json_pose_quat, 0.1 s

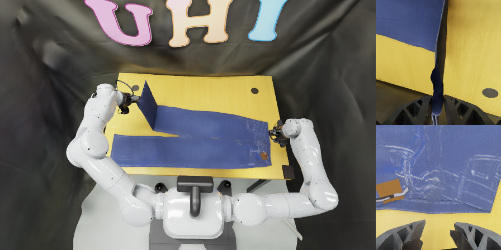R 425 -469 173, 25 7 -97, 97 3 25, 30. L 578 332 273, 48 -31 -82, 3 94 -34, 9. Camera -94 22 1266, 47 1 -88, 3 -100 1
{"right": {"position": [0.425, -0.469, 0.173], "rotation": [0.068, 0.688, 0.714, 0.112], "gripper": 0.030}, "left": {"position": [0.578, 0.332, 0.273], "rotation": [0.249, -0.030, 0.953, -0.168], "gripper": 0.009}}

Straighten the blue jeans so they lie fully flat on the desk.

{"right": {"position": [0.425, -0.469, 0.172], "rotation": [0.069, 0.688, 0.714, 0.112], "gripper": 0.031}, "left": {"position": [0.582, 0.362, 0.265], "rotation": [0.256, -0.020, 0.954, -0.153], "gripper": 0.000}}
